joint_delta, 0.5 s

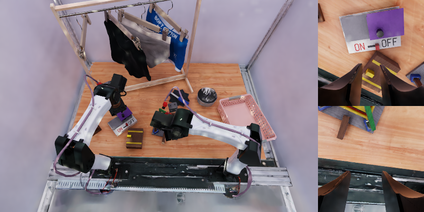R joints 71 96 91 -77 25 55, 146 -27 174, 43 -1 -90, 21 -97 11, 46. L joints -15 78 74 -68 -19 -45, 265 266 173, 35 23 -91, 54 -84 0, 26. Camera -165 40 956, 51 2 -86, 2 -100 -1

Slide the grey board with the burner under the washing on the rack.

R611582425524667840501 L500500500500500500501
